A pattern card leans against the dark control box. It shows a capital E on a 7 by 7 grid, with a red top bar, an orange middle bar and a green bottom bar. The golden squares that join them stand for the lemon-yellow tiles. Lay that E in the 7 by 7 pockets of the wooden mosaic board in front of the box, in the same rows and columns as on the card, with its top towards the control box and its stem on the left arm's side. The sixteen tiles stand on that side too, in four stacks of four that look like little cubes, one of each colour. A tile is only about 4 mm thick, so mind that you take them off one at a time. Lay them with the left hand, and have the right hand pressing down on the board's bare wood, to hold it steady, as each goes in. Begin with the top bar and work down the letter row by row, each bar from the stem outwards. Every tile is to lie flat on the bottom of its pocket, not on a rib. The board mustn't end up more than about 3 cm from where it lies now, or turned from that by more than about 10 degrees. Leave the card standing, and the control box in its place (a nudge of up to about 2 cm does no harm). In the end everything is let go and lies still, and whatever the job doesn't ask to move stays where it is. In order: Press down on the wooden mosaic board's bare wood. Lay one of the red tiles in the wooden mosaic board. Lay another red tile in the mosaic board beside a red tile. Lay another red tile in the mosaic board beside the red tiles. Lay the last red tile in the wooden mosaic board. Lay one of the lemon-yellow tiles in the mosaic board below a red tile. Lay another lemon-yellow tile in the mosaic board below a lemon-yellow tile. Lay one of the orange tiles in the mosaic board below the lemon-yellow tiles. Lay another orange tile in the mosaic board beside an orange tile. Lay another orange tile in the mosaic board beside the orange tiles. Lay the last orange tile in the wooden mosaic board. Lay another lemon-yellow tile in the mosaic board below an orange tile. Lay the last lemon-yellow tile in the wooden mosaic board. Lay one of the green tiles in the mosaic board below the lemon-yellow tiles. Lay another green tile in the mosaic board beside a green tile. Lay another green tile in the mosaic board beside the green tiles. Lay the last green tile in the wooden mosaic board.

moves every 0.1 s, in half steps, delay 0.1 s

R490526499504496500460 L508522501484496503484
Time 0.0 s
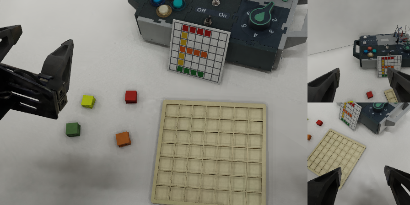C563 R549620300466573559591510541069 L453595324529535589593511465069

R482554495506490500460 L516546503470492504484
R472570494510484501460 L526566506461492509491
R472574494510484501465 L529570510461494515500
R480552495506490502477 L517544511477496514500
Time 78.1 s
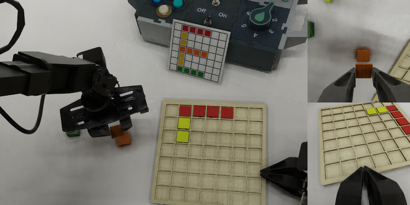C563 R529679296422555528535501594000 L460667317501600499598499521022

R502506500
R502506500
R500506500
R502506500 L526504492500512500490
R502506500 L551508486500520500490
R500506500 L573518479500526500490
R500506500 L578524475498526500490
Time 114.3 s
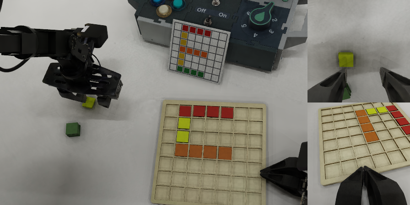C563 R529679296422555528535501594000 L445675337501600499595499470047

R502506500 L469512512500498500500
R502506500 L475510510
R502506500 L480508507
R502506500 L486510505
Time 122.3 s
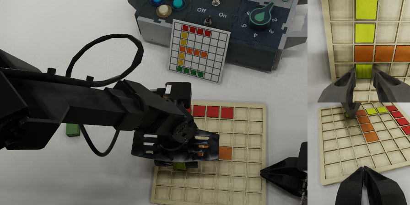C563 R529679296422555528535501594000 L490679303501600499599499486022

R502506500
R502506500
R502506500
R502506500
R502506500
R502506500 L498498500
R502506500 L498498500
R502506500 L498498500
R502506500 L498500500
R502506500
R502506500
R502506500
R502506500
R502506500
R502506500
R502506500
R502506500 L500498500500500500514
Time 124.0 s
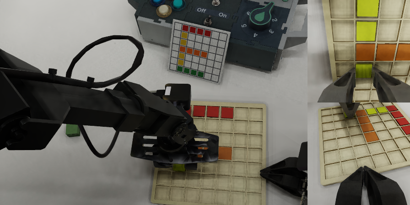C563 R529679296422555528535501594000 L489679302501600499599499486022

R502506500 L500498500500498500506
R502506500
R502506500 L506498500
R502506500 L506500500
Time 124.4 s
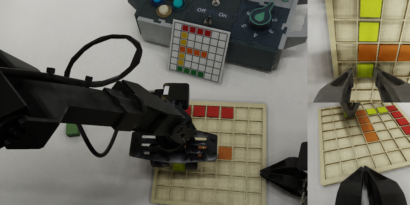C563 R529679296422555528535501594000 L489679302500600499599499487028

R502506500 L504500500
R502506500
R502506500 L502490502
R502506500 L502480502
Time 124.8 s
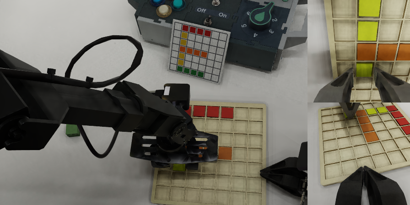C563 R529679296422555528535501594000 L489679302501600499599499487028

R502506500 L481472517500504500520
R502506500 L460470533500506500520
R502506500 L439476546500506500512
R502506500 L425482549498504502500
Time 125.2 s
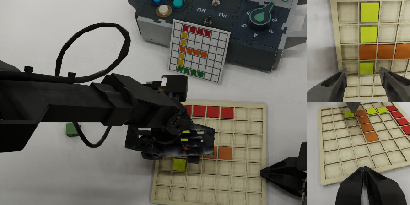C563 R529679296422555528535501594000 L485674307502600500599498483047

R502506500 L436490536
R502506500 L436494534498502502500
R502506500 L434496539498504500500
R502506500 L431498541498504500500
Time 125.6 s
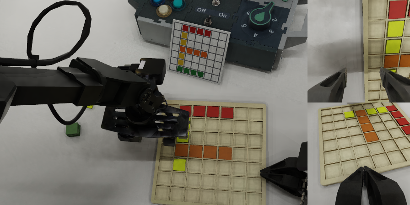C563 R529679296422555528535501594000 L475672315501600500598499480047

R502506500 L427500545
R502506500 L429502545500504502500
R502506500 L429502545
R502506500 L429506549500504500500
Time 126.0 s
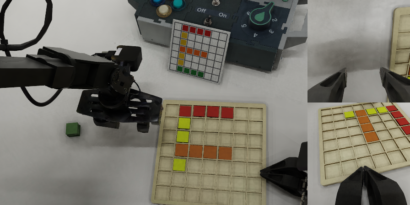C563 R529679296422555528535501594000 L463671322501600500597499477047

R502506500 L429510553
R502506500 L433512551498504500500
R502506500 L433514549
R502506500 L437518546498504500500
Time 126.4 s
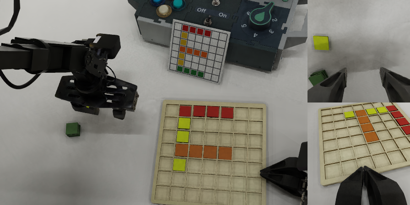C563 R529679296422555528535501594000 L452673330501600500596499473047

R500506500 L443518542
R502506500 L452518533500502500500
R502506500 L462518529500504500500
R502506500 L468518524
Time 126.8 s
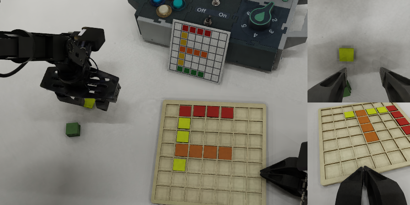C563 R529679296422555528535501594000 L444675336501600499596499471047

R502506500 L473516522
R502506500 L475514520
R502506500 L481510515500502500500
R502506500 L487512511
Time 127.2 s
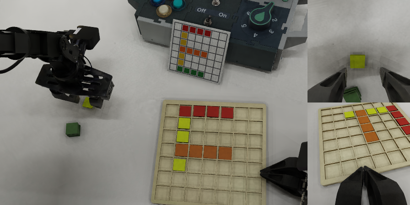C563 R529679296422555528535501594000 L441677338501600499595499470047

R502506500 L493516511
R502506500 L495520510
R502506500 L495518512
R502506500 L495512510
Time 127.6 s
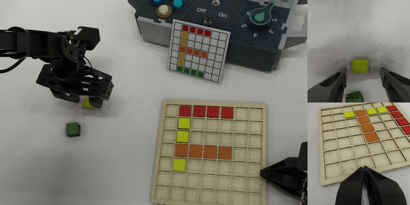C563 R529679296422555528535501594000 L441680339501600499595499469047

R502506500 L492506507
R502506500 L492504507
R502506500 L492504507
R502506500 L492504507
R502506500 L492504505
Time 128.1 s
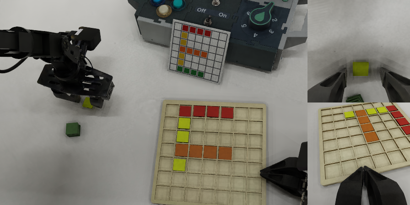C563 R529679296422555528535501594000 L441680340501600499595499469047

R502506500 L494502502
R502506500
R502506500
R502506500
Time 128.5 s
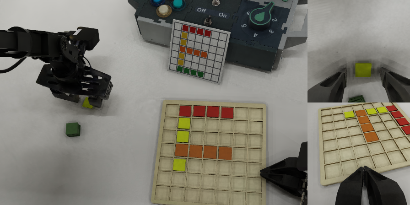C563 R529679296422555528535501594000 L440681340501600499595499470047

R502506500
R502506500 L500500500500500500467
R502506500 L500500500500500500467
R502506500 L500500500500500500479
R502506500 L500500500500500500493
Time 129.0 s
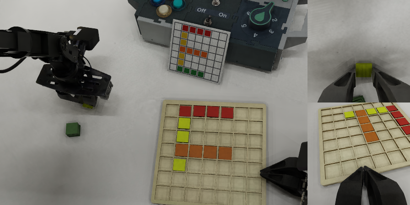C563 R529679296422555528535501594000 L440681340501600499595499470022

R502506500 L500500500500500500493
R502506500 L500500502500500500493
R502506500 L500490500
R502506500 L500482500
R502506500 L513456489
R502506500 L527434478
R502506500 L525450480
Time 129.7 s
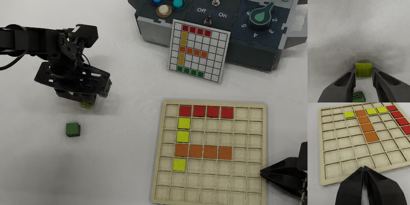C563 R529679296422555528535501594000 L441675340501600500596499470022

R502506500 L519476481
R502506500 L509494485
R502506500 L503496490
R502506500 L505496490
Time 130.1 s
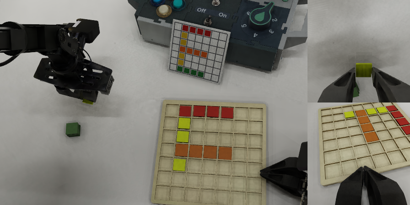C563 R529679296422555528535501594000 L443672339501600500595499470022

R502506500 L505496492
R502506500 L503498492
R502506500 L502500494
R502506500 L502500496
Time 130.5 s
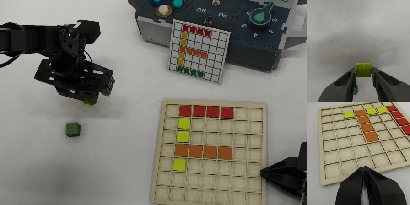C563 R529679296422555528535501594000 L443672338501600499595499470022

R502506500
R502506500
R502506500
R502506500
R502506500 L517498483500496500490
R502506500 L536492467502494500490
R502506500 L555494450500494500490
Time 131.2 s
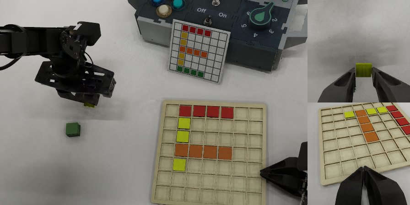C563 R529679296422555528535501594000 L446671335501600499596499473022

R502506500 L560496446
R502506500 L547498457500498500490
R502506500 L545502455500496500490
R502506500 L549504451
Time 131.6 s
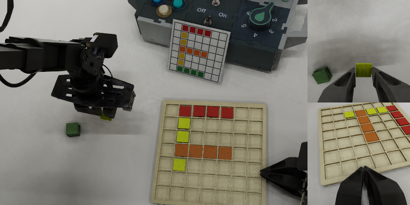C563 R529679296422555528535501594000 L455671326501600499597499476022

R502506500 L553504450500498500490
R502506500 L556506446500498500490
R502506500 L556508444500496500490
R502506500 L556508444500496500490
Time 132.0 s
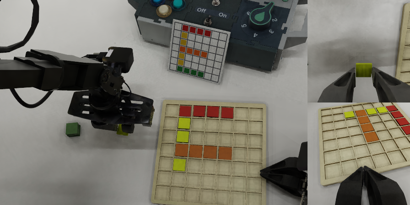C563 R529679296422555528535501594000 L465671317501600499598499479022

R502506500 L556510444
R502506500 L556512442500496502490
R502506500 L554512446
R502506500 L552514446500498502490
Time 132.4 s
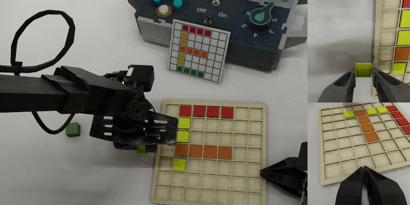C563 R529679296422555528535501594000 L476672307501600500598499482022

R502506500 L546518447498498502490
R502506500 L541520453498498502490
R502506500 L522516468
R502506500 L518514477498498502490
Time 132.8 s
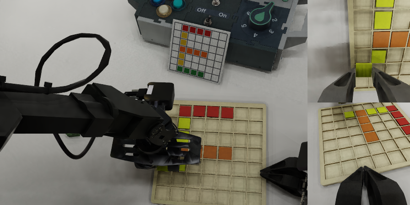C563 R529679296422555528535501594000 L483674299502600500599498484022

R502506500 L519516479
R502506500 L520516477
R502506500 L519514481498500500490
R502506500 L517512487
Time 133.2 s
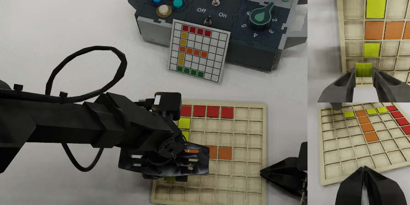C563 R529679296422555528535501594000 L486675295501600500599499485022

R502506500 L513510491
R502506500 L512514499
R502506500 L512518503
R502506500 L511520507
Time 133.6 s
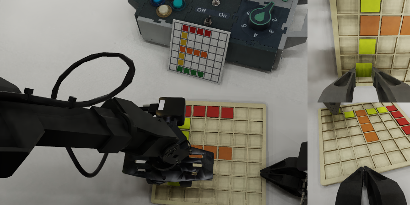C563 R529679296422555528535501594000 L487677294501600499599499486022

R502506500 L511518507
R502506500 L508514505
R502506500 L506508504
R502506500 L506506504
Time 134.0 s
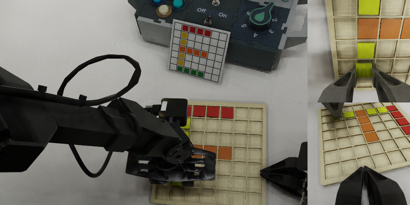C563 R529679296422555528535501594000 L488678295501600499599499486022

R502506500 L506506504
R502506500 L504506502
R502506500 L504504502
R502506500 L504504502
R502506500 L502502502
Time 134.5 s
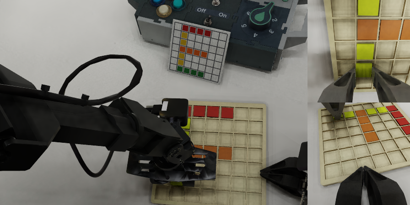C563 R529679296422555528535501594000 L488679295501600499599499486022

R502506500
R502506500
R502506500
R502506500 L502500500500498500490
R502506500
R502506500
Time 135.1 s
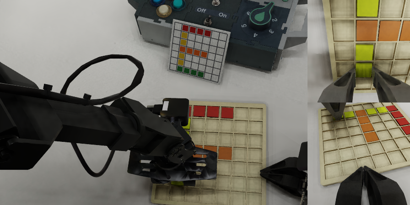C563 R529679296422555528535501594000 L488679295501600499599499487022

R502506500
R502506500
R502506500
R502506500
R502506500
R502506500
R502506500
R502506500 L500500500500498500514
R502506500 L500500500500498500506
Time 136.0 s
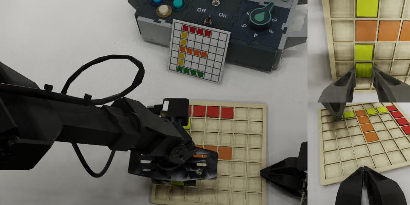C563 R529679296422555528535501594000 L489679295501600499599499487025

R502506500
R502506500
R502506500
R502506500
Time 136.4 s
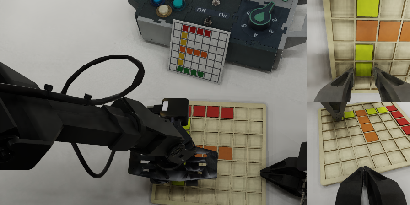C563 R529679296422555528535501594000 L489679295501600499599499488028

R502506500
R502506500 L500490500
R502506500 L500480500
R502506500 L477472514500498500524
R502506500 L456470525502496500524
R502506500 L430476535500492500514
